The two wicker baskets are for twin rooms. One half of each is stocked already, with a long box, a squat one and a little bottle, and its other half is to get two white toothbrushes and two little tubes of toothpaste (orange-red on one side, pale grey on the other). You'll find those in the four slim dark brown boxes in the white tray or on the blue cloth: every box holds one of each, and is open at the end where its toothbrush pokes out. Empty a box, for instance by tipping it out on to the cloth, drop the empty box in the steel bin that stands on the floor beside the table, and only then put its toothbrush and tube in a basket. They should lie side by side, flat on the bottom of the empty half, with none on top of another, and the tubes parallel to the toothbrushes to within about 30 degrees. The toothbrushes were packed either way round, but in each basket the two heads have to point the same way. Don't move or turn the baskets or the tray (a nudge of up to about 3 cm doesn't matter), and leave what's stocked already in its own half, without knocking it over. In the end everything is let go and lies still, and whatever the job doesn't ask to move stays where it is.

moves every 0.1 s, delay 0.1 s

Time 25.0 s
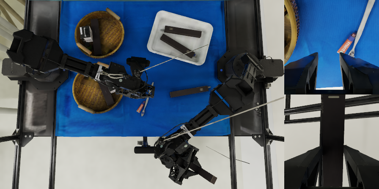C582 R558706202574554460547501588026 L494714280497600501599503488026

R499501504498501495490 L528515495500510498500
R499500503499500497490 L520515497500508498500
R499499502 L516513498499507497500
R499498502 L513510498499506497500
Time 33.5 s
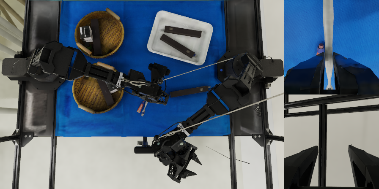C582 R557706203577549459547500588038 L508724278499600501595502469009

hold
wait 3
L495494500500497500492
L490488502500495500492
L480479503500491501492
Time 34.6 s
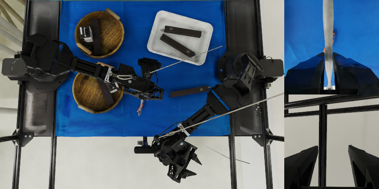C582 R557706203577549459547500588038 L499711280500600501599500485009

L458495506500488502492
L456500506501488502492
L455505505501489502492
L454508505501489503492
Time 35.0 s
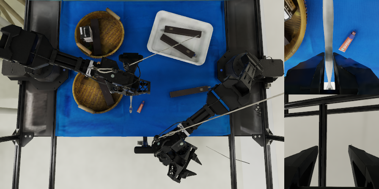C582 R557706203577549459547500588038 L487707282501600500600499500009

L465509503501493503492
L465510503501493503492
L460511505501491503492
L455511505501489503492
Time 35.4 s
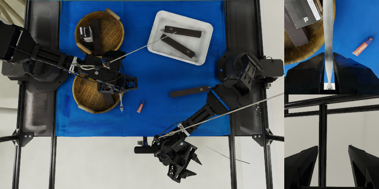C582 R557706203577549459547500588038 L476707284501600500599499512009

L465511504501492503492
L465511504501493503492
L460512505501491504492
L455511506501489504492
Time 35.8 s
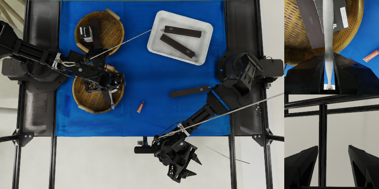C582 R557706203577549459547500588038 L464706286502600499597498525009

L465511504501493504492
L464516504502493505492
L461521505502491505492
L466521505502493505492
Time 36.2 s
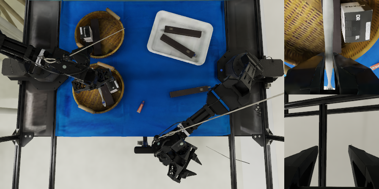C582 R557706203577549459547500588038 L451707288503600499592498538009

L476532503502497505492
L484544503502498505492
L487540502502499505492
L489544502502500506492
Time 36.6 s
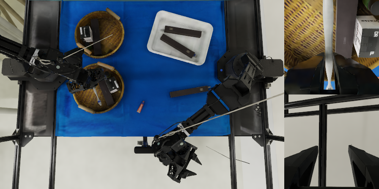C582 R557706203577549459547500588038 L446713288504600499591497542009

L490550501502501506492
L491553501502500506492
R505496505501500502500 L490550501503501506492
R511492510502500504500 L489547501502501506492
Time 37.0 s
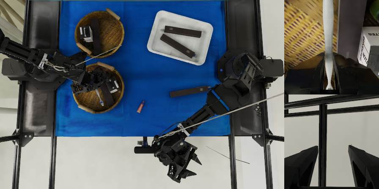C582 R557707203577549459547499588038 L447725288504600499591497542009

R517484519504500508500 L488535502502501506492
R522478526504499511500 L488525502502501506492
R523480525504498511500 L487519503503500507492
R517488530504498510500 L487517503503500507492
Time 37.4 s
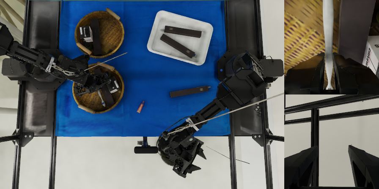C582 R562703210572557461548499588038 L447732288505600498591497542009

R513494536505497510500 L487516503502501507492
R508498540505497510500 L487514502502501506492
R503500543505497509500 L487514503502501506492
R500503545505498509500 L487514503502501506492
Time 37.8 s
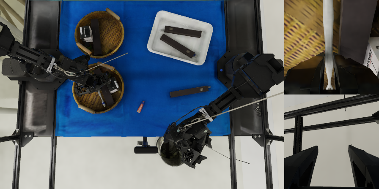C582 R566701222566568467545500589038 L447733288503600499591497542009

R499505545505498509500 L490511501502501505492
R499503532503498506500 L494507501501501503492
R499504532503498506500 L497503500501500501514
R499505537504497507500 L499501500500500500506
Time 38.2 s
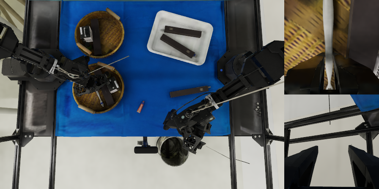C582 R566702236560575472542500591038 L444736288499600500591501541011

R499506543504497508500
R498505533503498506500
R499506533504498506500 L500496500
R500507537504498506500 L499493501
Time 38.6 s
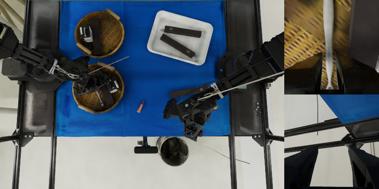C582 R565703247554581476540500592038 L444736288499600500591501541015

R500507542504497507500 L500490501
R499506533504499505500 L502490499
R499507533504498506500 L504480499
R500508537504497507500 L505471498
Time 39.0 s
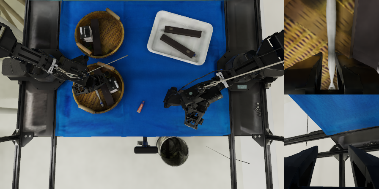C582 R564704259548586480538500592038 L442735289497600501591502541015

R499508543504497507500 L506463498
R499507533504498505500 L506471498
R500507533504498505500 L509470497499501498500
R501508537504497506500 L512467496
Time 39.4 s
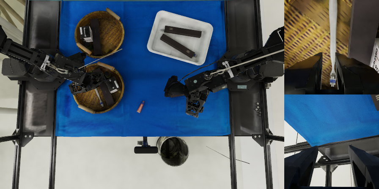C582 R563705271540590484535501594038 L442726289497600501591503541015

R500509543504497507500 L514461495499502498500
R500508534504498505500 L512469496499502497500
R499508533504498505500 L519477494499506497500
R500509536504497505500 L527483491499509497500
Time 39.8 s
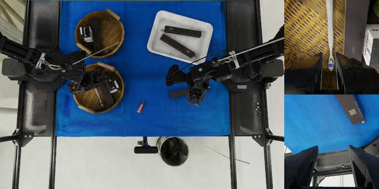C582 R562706283532594488533501595038 L445717288496600501592503539015

R500510543504498507500 L533485489499511498500
R500509534504499504500 L526489492499507498500
R500508534504498505500 L530492491499508498511
R501509537504497505500 L535494488499511498511
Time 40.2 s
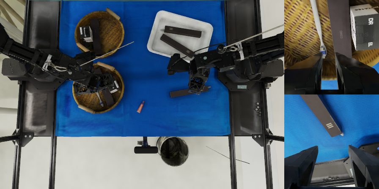C582 R562708295524597491530501595038 L453714285497600501596503528017

R499509543504497507500 L540495486499513498507
R500508534503499504500 L531495490500509498500
R501509533503498504500 L532495490500510498500
R500510536504497505500 L536494489499512498500
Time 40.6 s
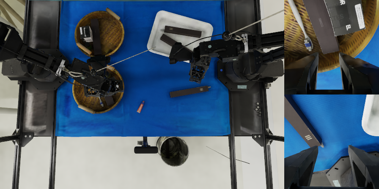C582 R561709308515599494527501596038 L464714281497600502599503513025

R500510543504498506500 L541494487499514498500
R501509533503499504500 L532493490499509497500
R501509532503498504500 L532493490499509497500
R501510535503497505500 L536492488499511497500
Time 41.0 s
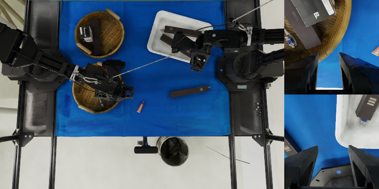C582 R560710319507600498525501597038 L473715278496600502600504499025

R500510543503497506500 L541492487499513498500
R501509533502499504500 L532491490499510498500
R501509532502499504500 L532491490499510497500
R500509535502497505500 L535491489499512497500
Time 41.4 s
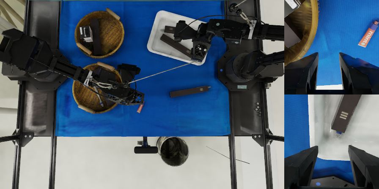C582 R559712331498600500522500598038 L483715274496600502599504485025

R500510542502498507500 L540491487499513497500
R502510531501499504500 L532491491499509497500
R502513530501499504500 L526496493499510497500
R501516533501497504500 L525501494499512496500
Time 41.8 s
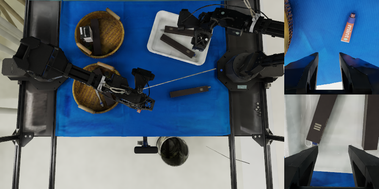C582 R558712344487599503518499598038 L494717270495600502595505470025

R501517540500499505500 L527504493498514496500
R501515529499500503500 L521500495499509496500
R500515523500500503500 L515504497499507496500
R498516518500498503500 L511510498498506496500
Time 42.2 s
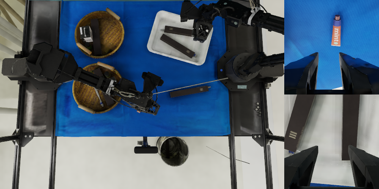C582 R558715354481598504517499599038 L498722269495600502591505458025

R498517518500499503500 L510512499498507496500
R500518516499500502500 L507511500499505497500
R501517512499499501500 L505508501499504497500
R502513507 L505501501499502497500
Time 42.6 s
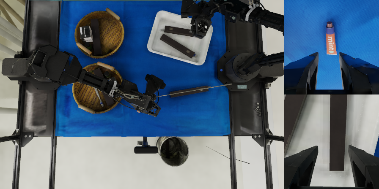C582 R557717360475597505515498599038 L500728268497600502587504451025

R502513503 L505499501
R502513500 L504499501500501498500
R503513500498500499500 L505500501
R503513500 L505499500
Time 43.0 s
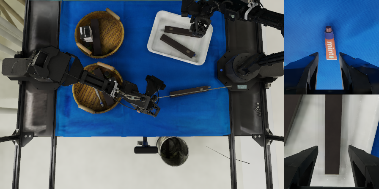C582 R556718361474596506514498599038 L500732268497600502587504450025

R503513501 L504500501499501497500
R503513501498500498500 L504500500499501497500
R503512500 L505497500
R503511499498500498500 L505494500
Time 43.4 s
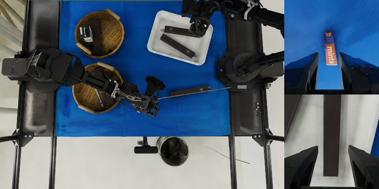C582 R556719362472596506514498599038 L500735268497600502586504450025

R503511499497500498500 L504492500
R503511499497500498500 L504490500
R503510499498500498500 L504490500
R503507499 L504491500
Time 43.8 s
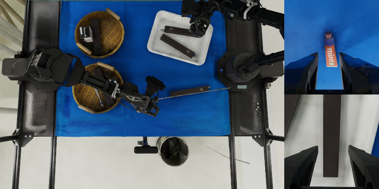C582 R557721362473596505514499599038 L500735268497600502586504450025

R502505499 L504491500
R501503500 L504491501
L504491500
L503491500
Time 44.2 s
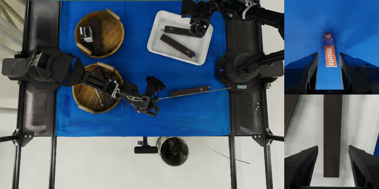C582 R557722362474596504514500599038 L500735268497600502586503449025

L503493500
L502496500
L502498500
L501498499
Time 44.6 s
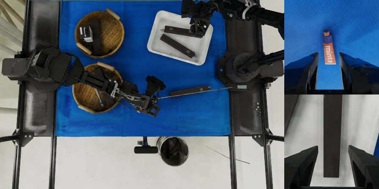C582 R557722362474596504514500599038 L501733268499600501586502449025

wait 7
R498506500 L500504500500499500500
R497512500 L499508500500497500500
R494524501500501500500 L497516500500495501500
R491533500 L495524501500494502500
R490532499 L493527502501495503500
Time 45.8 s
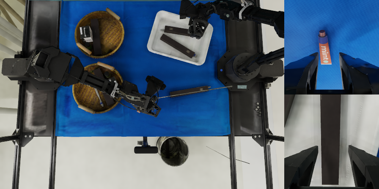C582 R556728363474596504516500599038 L502734268501600500588499452025

R491526499 L492527503501497504500
R495515499 L492523503501499504500
R497508499 L491520503501499504500
R498502499 L491518503502499504500
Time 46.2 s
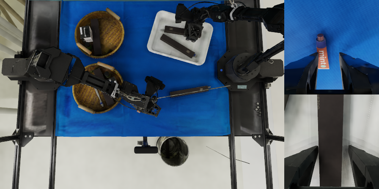C582 R554736363474596504516500599038 L503736268503600500589498454025

R499501498 L491518503502499504500
R499501498500499500462 L492517503502499504474
R499501498500500500462 L491517503501499505474
R499500497500500499474 L494513502501499503488
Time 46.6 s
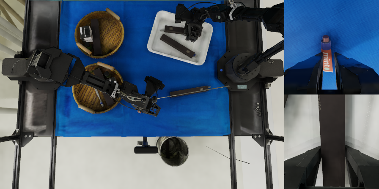C582 R554737363474596505516500599027 L502737268502600500589498454009

R499500497500499499474 L493513501501499503492
R499500498500499500474 L493513501501499503492
R499500498 L494512501501500503492
R499500498 L494512501501500503492
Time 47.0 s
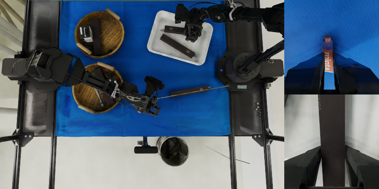C582 R554737363474596505516499599027 L502737268502600500589498455009

R500501497 L494512501501500503492
R500492498 L493511502501500504492
R500483499 L493508501501500503492
R499465500 L494493501501500503492
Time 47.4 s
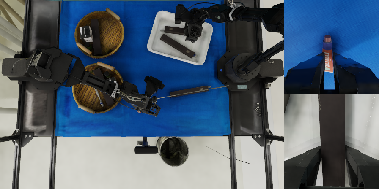C582 R554736362475597504515500599027 L502737268502600500589498455008

R498448505 L493478501501500503492
R495448507503501502490 L496464501
R495456508503501502490 L502451498
R496472507503501502490 L504459497
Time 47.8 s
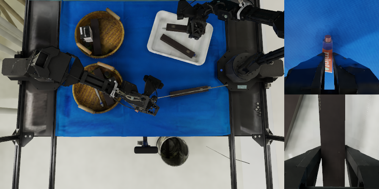C582 R555723360477597502515501599027 L499730269497600502589504455008

R495481508503500503490 L504472497
R495488507502500503490 L504483497
R495489507502501503490 L503488498
R496489508503501503490 L504489497
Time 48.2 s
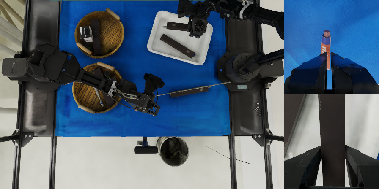C582 R555721360477597502515502599027 L499726269497600502589504455000

R496490508503501503490 L504489497
R497492507502501502490 L503489498
R500500500500500500490 L500500500500500500500
R500500500 L500500500
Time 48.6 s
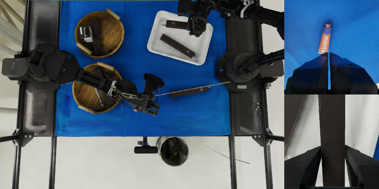C582 R554719361475597503515500599027 L500726269497600502589503455000

hold
hold
hold
hold
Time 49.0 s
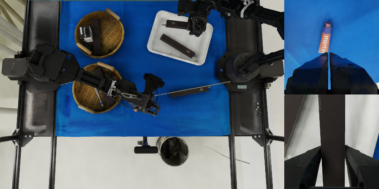C582 R554719361475597503515501599027 L500725269497600502589503455000

L500502500500500500526
L500502500500500500526
L500502500500500500518
hold
hold
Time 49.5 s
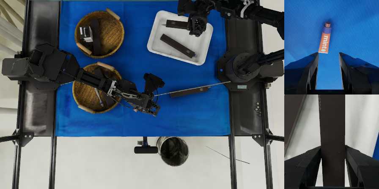C582 R554719362475597503515500599027 L500725269497600502589503455025

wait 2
L498505500500503500500
L497509500500506500500
L494520499500511500500
L491528499500515500500
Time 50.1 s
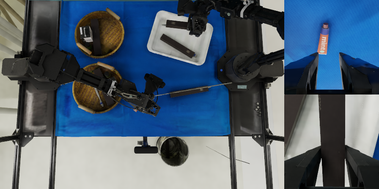C582 R554719361475597503515501599027 L500727269499600502587502451025

L491534499500514501500
L491537498500511501500
L492532499501506502500
L493527500501503502500
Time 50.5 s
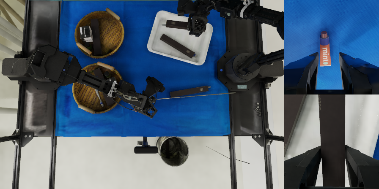C582 R554719361475597503515501599027 L499735268501600501579500439025

L494518500
L495513501
L495512501
L495512502
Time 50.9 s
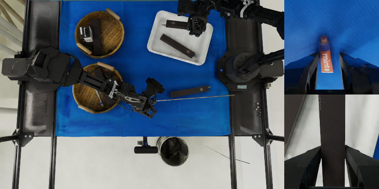C582 R554719361475597503515501599027 L499738268501600501579500439026

L494512501501501502474
L494511501501501502474
L494510501501501502487
L494509501501501502488
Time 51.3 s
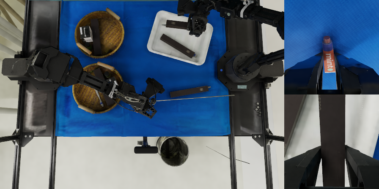C582 R554719361475597503515501599027 L499738268501600501579499439013

L493510501501501503488
L493510502501501503488
L493509502
L493510502501501503490
L494507501
L494504501
L494490502
L494474502
L498459501
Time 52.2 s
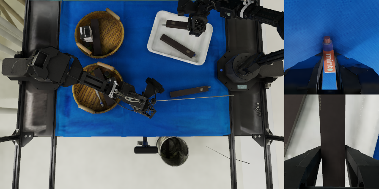C582 R554719361475597503515501599027 L497738269498600502579503438013

L503447498
L504457497499501497490
L504471497499501497490
L504482498499501497490
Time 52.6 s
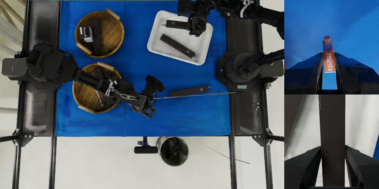C582 R554719361475597503515501599027 L496727269496600502579505438013

L503486498499501497490
L504487498499501497490
L504488498499500497490
L503488498
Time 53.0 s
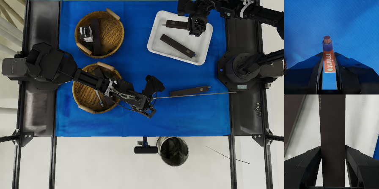C582 R554719361475597503515501599027 L496726269496600502579504438012

L504488499499500497490
L503491499
L502495498
L501498499
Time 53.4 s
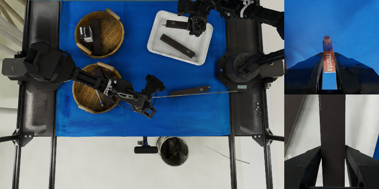C582 R554719361475597503515501599027 L497724268499600502579502438012

L500498499
hold
hold
hold
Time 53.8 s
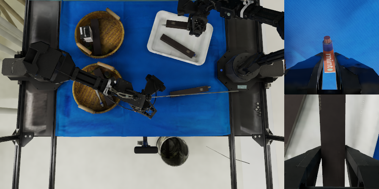C582 R554719361475597503515501599027 L497723268499600501579502438012

hold
R497500492500502500490 L496496501500498501490
R494500484500504500490 L492491502501495501490
R490499471500506499490 L486484504501490501490
R489499463500508497490 L481482506501487502490
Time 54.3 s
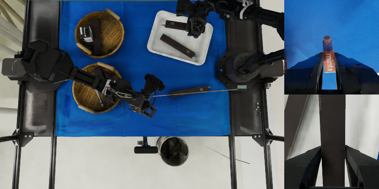C582 R552719359476597504520501598027 L496720268499600502581501441012

R488499460501508497490 L478482507502487503490
R488500459500508497490 L475488508502487504490
R489499460500508498490 L472493508502486504490
R489499459500508497490 L469496509502486504490
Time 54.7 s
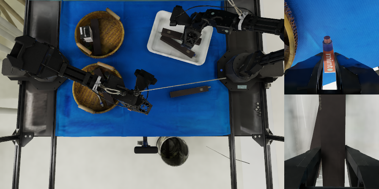C582 R547718345479598506533501594027 L490713270498600502590503456012

R493500470500505498490 L477500507501490504490
R492500471500505498490 L475504507501490504490
R490499469500508498490 L470506509501488504490
R487498462500509497490 L466506510501486504490
